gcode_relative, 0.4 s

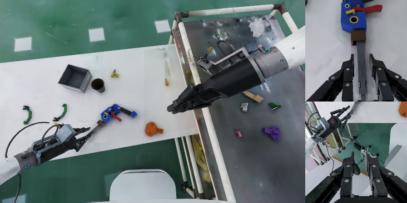R 265 -92 349, -22 71 -67, -15 -70 -69, 18. L 234 269 48, 45 -49 -74, -73 -68 1, 26. Camera 138 0 809, 32 -6 -95, -2 -100 5

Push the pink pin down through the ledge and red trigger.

T1 G91 G1 X-10.9 Y-97.1 Z-39.8 A-12.1 B-5.0 C9.7 S17.7
T2 G91 G1 X0.0 Y0.0 Z0.0 A0.0 B0.0 C0.0 S27.5
